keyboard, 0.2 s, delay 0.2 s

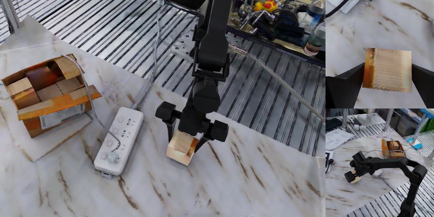R 114 626 354, -18 87 -45, -93 0 37, 64. Camera 690, 7 80 60, 100 -9 0

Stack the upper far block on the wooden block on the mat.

> r1 s1 x16
